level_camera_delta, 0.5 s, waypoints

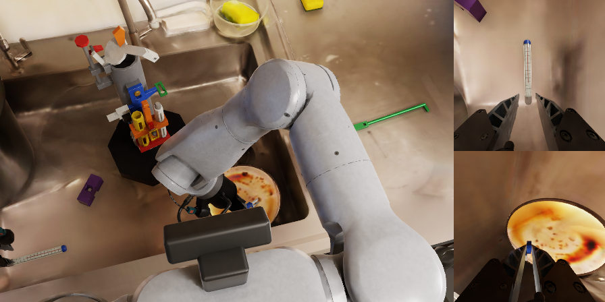R 38 1054 370, 51 86 -3, -58 36 73, 7. L -493 1062 253, 17 98 5, 26 0 -96, 28. Camera 1115, 0 90 44, 100 0 0

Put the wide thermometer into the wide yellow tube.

R500500500500500500493 L464496489503499491501
